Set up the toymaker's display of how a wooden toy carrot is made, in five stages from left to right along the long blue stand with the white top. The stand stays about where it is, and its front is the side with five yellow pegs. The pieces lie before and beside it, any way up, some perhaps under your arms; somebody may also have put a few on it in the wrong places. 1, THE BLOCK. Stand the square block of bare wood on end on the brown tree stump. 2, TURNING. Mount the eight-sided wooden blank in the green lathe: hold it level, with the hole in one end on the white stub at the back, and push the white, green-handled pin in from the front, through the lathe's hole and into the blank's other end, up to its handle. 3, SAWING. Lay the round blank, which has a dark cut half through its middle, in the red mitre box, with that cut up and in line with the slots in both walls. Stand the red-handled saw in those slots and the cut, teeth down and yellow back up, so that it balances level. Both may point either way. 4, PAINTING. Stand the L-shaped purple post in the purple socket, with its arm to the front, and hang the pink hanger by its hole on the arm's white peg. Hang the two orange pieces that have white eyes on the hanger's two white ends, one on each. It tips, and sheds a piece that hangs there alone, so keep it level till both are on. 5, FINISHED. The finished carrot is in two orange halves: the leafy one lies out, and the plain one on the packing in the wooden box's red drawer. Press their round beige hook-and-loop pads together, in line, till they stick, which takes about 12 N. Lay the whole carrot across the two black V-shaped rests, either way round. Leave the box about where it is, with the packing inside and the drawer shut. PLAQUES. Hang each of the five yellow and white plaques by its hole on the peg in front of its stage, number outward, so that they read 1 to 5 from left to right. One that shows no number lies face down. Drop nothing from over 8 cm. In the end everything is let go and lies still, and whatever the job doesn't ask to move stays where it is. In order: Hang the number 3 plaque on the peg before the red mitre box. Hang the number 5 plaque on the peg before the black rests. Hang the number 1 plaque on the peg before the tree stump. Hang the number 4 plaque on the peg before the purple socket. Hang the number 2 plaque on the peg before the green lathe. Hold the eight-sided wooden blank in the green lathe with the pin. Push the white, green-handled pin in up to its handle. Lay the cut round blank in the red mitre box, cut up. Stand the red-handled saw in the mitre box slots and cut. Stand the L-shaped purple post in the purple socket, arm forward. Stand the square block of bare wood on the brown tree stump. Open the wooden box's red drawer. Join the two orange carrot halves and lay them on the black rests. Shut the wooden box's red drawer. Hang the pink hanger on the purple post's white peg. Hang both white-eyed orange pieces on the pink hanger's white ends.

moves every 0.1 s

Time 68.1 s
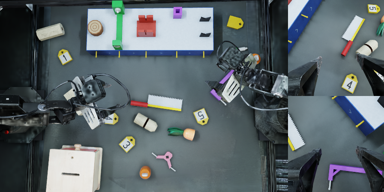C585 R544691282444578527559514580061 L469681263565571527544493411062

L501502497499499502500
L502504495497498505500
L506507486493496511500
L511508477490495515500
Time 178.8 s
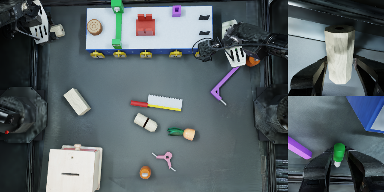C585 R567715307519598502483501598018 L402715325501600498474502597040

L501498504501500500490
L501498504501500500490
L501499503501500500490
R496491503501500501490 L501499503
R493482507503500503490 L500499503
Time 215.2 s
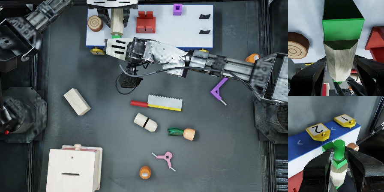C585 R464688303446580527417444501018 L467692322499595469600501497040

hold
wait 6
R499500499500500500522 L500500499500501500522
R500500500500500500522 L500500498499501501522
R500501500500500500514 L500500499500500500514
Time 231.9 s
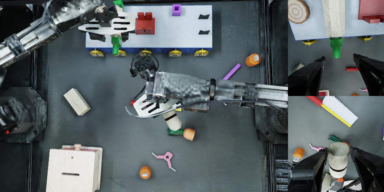C585 R508673255503599485590504544038 L467677306499600499600501497050

R542465536499540499490
R536472539499541498490
R530476540499542498490
R522483543499542498490
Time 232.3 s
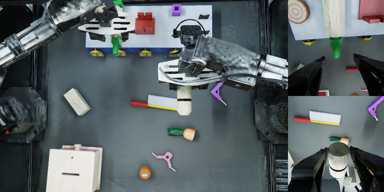C585 R520660268494599485600505493038 L467677306499600499600501497050

R517489545499541499490
R509497548499541499490
R503502550499541499490
R493509553499541498490
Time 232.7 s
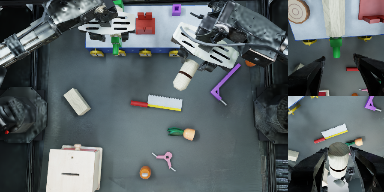C585 R524656282486598489583506444038 L467677306499600499600501497050

R486512557499541499490
R478521561499541499490
R473527563499541499490
R468534564499540499490
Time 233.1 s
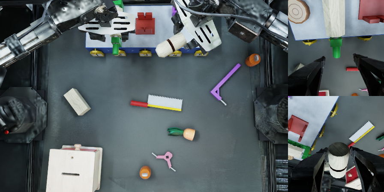C585 R516660300481598497544506410038 L467677306499600499600501497050

R465538565500539499490
R464542558500533499490
R465545552500528499490
R474544537499518498490
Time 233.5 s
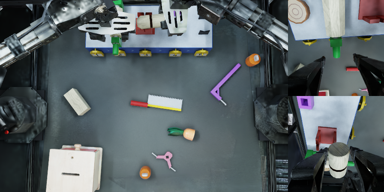C585 R503671317481598504506505400038 L467677306499600499600501497050

R483540527500511498490
R493531517500505498490
R497524511500503499490
R500517508
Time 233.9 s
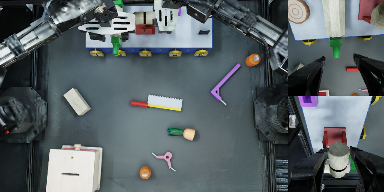C585 R499677321480598506500506400038 L467677306499600499600501497050

R501516506
R503516505498501497490
R503516504498501497490
R503515505498501497490
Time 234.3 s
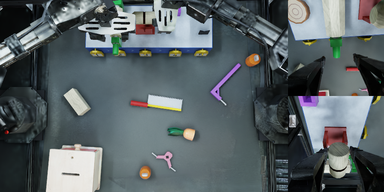C585 R499678321480598506499506400038 L467677306499600499600501497050

R503515505498501497490
R502510504
R501504503
hold
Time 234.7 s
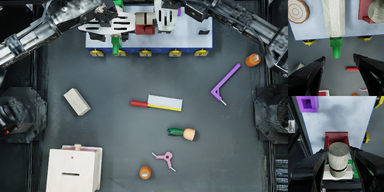C585 R500681322482598505498505400038 L467677306499600499600501497050

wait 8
R500501500
R500501501
R500504501
R500507501
R501510501
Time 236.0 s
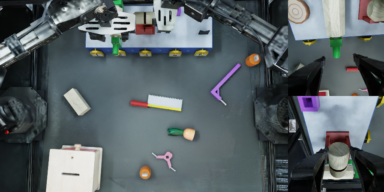C585 R499682323482598505498505400038 L467677306499600499600501497050

R502515500
R503518499
R503520498
R503520498
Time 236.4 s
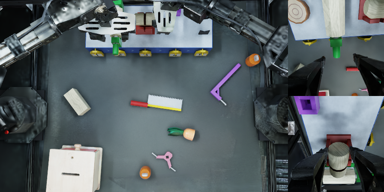C585 R499686323481598506498505400038 L467677306499600499600501497050

R503519498
R503519498
R503517498
R504514499
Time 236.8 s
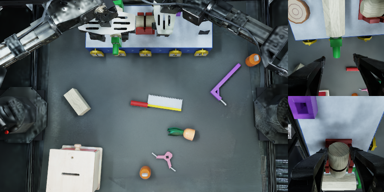C585 R499690323481598506498505400038 L467677306499600499600501497050

R503512498
R504509499
R503508499
R502507499
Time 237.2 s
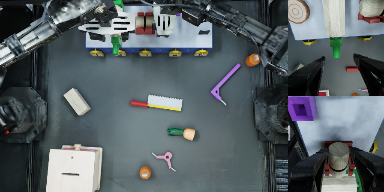C585 R499692323482598505498505400038 L467677306499600499600501497050

R500506499
R499505499
R499503499
hold
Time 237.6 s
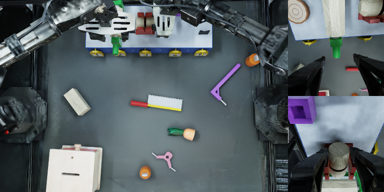C585 R499693323482598505498505400038 L467677306499600499600501497050

hold
hold
R498500498
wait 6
R500501499500500500523 L500500497502503499493
R500501500500500500523 L501501495505506497493
R501501499500499500516 L501503488511513493495
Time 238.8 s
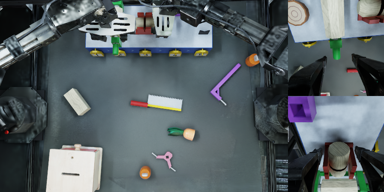C585 R498693323482598505498505400058 L467678306501600503600499493044

L503504480516520490500
R501494500 L504507473519526487500
R501487500501500501500 L504509471521530486500
R502480500 L503511471522532485500
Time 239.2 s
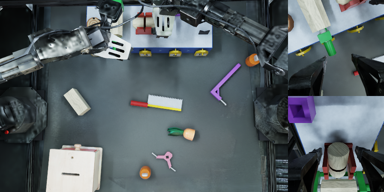C585 R499693322483598505498505400059 L470680298520595522592490462044

R503474499 L503513471521533485500
R503463500 L503516470520534486500
R505459501 L503518470519534486500
R504464501 L503521468518535486500
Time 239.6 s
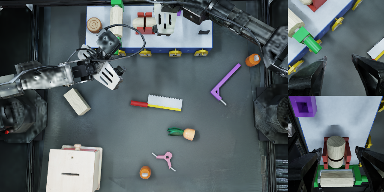C585 R500685322483598505499504400059 L472684288546583531567490426044

R504471501 L505523466517536486500
R503484502 L505526464515536486500
R503494503501500500500 L504529462513536486500
R502495503 L502532459509535487500
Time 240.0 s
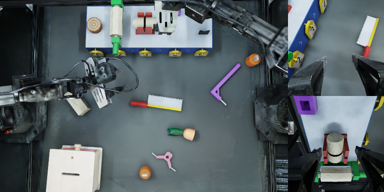C585 R500682321483598505499505400059 L475691275571567520529498404044

R502495504 L502535458506534488500
R501495503 L500536461503530490500
R501494503 L497535466500526491500
R501495503 L495528475497517494500
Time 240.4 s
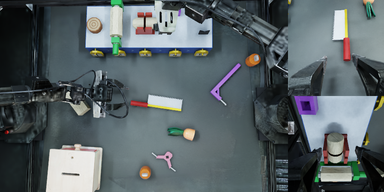C585 R501682321483598505499505400059 L477701262582557496493502400044

R501496504 L495521482497511496500
R501495503 L495513490498506499500
R501496502 L495509495
R502498501 L494507499
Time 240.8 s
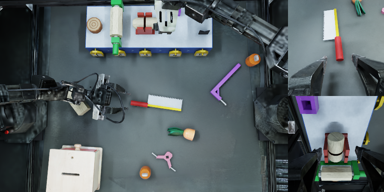C585 R500682322483598505499505400059 L477704258583554488485502401044

R501497501 L494507500
R500497501 L495506500
R500498500 L494506499
L496505499
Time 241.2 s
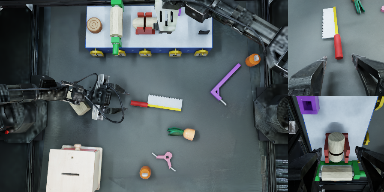C585 R501681322483598505499505400059 L476705258583554488485501401044

L497503500
L498502500
hold
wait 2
L506499501500500498500
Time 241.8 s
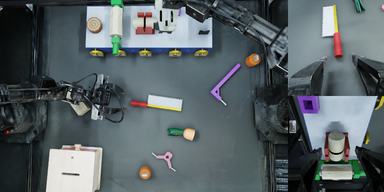C585 R501681322482598506499506400059 L476706258583555488485500401044

L512497501500500497500
L518502500500500497500
L524504498501500496500
L528508495501500496500
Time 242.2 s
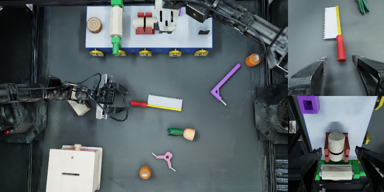C585 R501681322483598506499505400059 L480708259584553489487500401044

L530508493500501496500
L527507494500501497500
L523505496
L517502496
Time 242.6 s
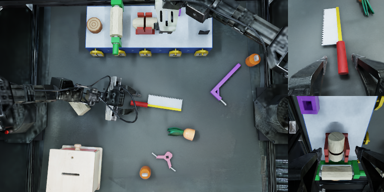C585 R501681322483598505499505400059 L486712258585552489487500401044

L513499496
L507499496
L501502496500501500500
L500501496
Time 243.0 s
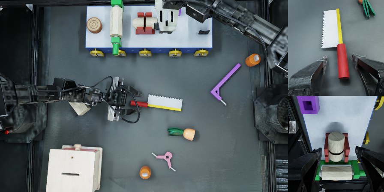C585 R501681322483598506499505400059 L488713257585551489487500401044

L500501496
L500501497
L500501497
L500501496
L500501496
L500501497
L500501497
L500501497
L500501497
L500501498
L500500498
L500500498
L500501498
L500501498
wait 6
L500501498
L499501497500501501500
L499502497
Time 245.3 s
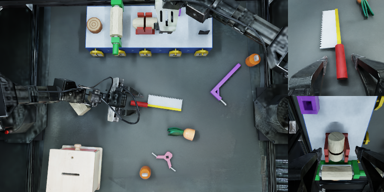C585 R501681322483598506499505400059 L488713257585551488487500401043

L499502497500501501500
L499502498500501501466
L499502498500501501466
L499502503500500501479
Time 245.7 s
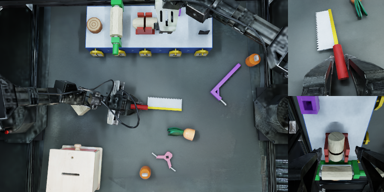C585 R501681322483598506499505400059 L488713253584552485483500401018

L499502508500498501492
L499502508500498501492
L499502508500498501492
L499502507
L498503507
L500494508501498500490
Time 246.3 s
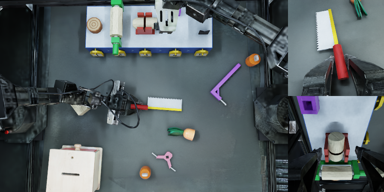C585 R501681322483598506499505400059 L488713253584552485483500401018

L502487508501498499490
L502477508501497498490
L503468507500498497490
L503469506500498496490
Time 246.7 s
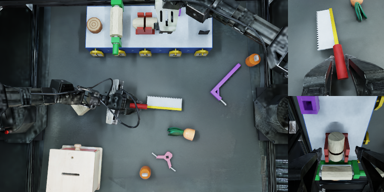C585 R501681322483598506499505400059 L488708254584553486484500401018

L503473506500498496490
L501486506500498498490
L500495505500498499490
L501496505
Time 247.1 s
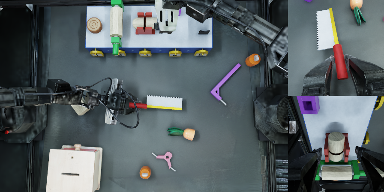C585 R501681322483598506499505400059 L488706254584553487484501401018

L501495505
L501495505
L501495505
L502494505
L501495505
L502495504
L502495504
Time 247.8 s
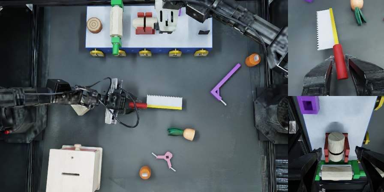C585 R501681322483598506499505400059 L488706255584553487485501401018

L501496503
L501496502
L501497501
hold
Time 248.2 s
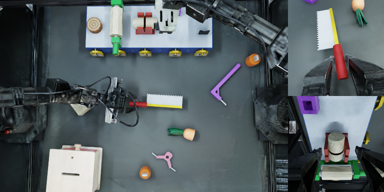C585 R501681322483598506499505400059 L488705255585552488486501401018

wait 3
L496491501499499499490
L493481501498498497490
L482470503494494494490
L471464504491490493490
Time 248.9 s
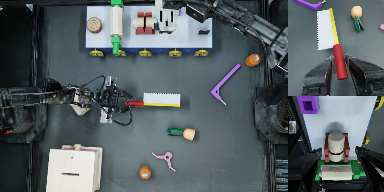C585 R501681322483598506499505400059 L484697256588547490490498401018

L464455507488486491490
L461450510485484489490
L462449513483482487490
L463450516482480486490
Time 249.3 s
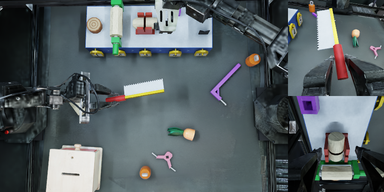C585 R501681322483598506499505400059 L471677260595531501507480402018

L468452519481479484490
L472456521480478483490
L480463524478478483490
L486469524478479483490
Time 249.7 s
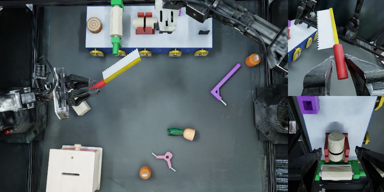C585 R501681322483598506499505400059 L461659269597511522525453415018

L497477525477479484490
L504483527477479484490
L514490533477477483490
L522493537478476482490
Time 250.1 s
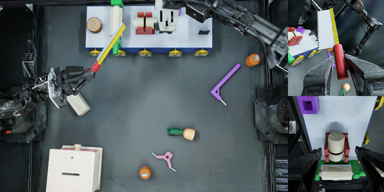C585 R501681322483598506499505400059 L460653280589500546531426440018

L532502539479476482490
L537507539480477482490
L544514538482478483490
L548519536483480484490
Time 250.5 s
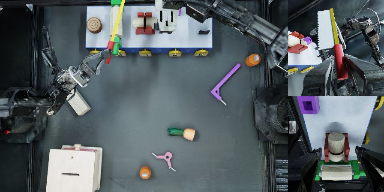C585 R501681322483598506499505400059 L471656296571497570525408470018

L552525534485482486490
L553530533486483487490
L545532527489487490490
L536532522492490492490
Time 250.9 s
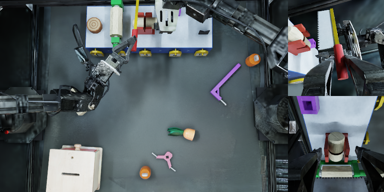C585 R501681322483598506499505400059 L486666307556500583514401490018

L523525513496494495490
L515518506499497497490
L509510502
L506505500
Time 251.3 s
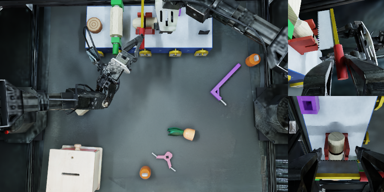C585 R501681322483598506499505400059 L489673309552501585511401494018

L505502499
L506500499
L506499499
L505499499
L505500499
L505499499
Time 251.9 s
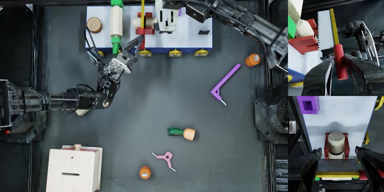C585 R501681322483598506499505400059 L490673309552500585511401494018

L504498499
L502500500
L502501499
hold
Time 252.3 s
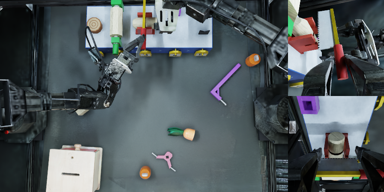C585 R501681322483598506499505400059 L491673309553500585511401493018

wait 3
L500500499499500500490
L500500499498500499490
hold
L499500500498500498490
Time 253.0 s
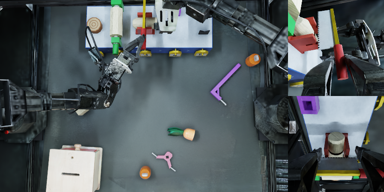C585 R501681322483598506499505400059 L491674309552501585510401494018

hold
hold
hold
hold
hold
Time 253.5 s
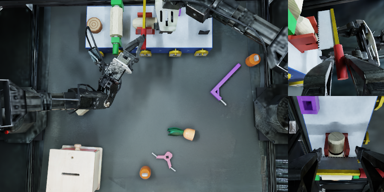C585 R501681322483598506499505400059 L491674309553501585509401495018

L500499500
L500499499500500499490
L499500499501500498490
hold
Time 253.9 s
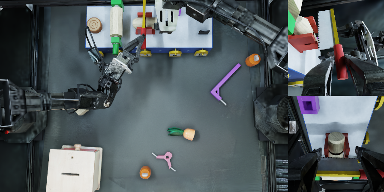C585 R501681322483598506499505400059 L491673309552500585507400495018

L499503499501500499490
L500507499
L500508499
L500510499
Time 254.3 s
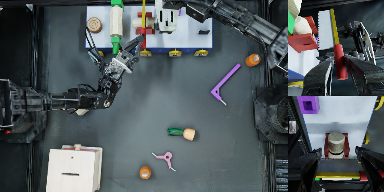C585 R501681322483598506499505400059 L490673309552498585505400495018

L500510499
L499511500
L500511499
L500512499
